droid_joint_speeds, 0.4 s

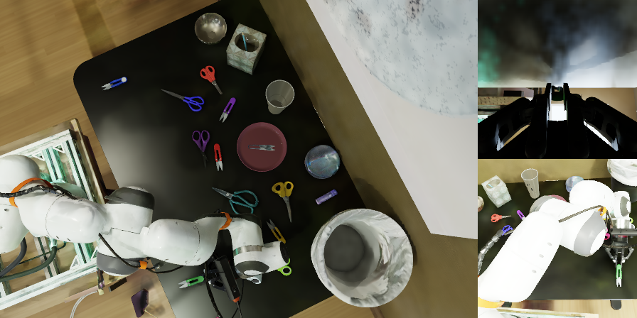R joints -33 70 -5 -67 -26 87 -27, 340 -415 23, -85 0 -53, 0 -100 -1, 20. Camera 559 -240 1414, 4 12 -99, 93 -37 -1

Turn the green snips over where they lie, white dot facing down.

[0.01, -0.05, 0.00, -0.08, -0.01, 0.04, 0.01, 0.63]
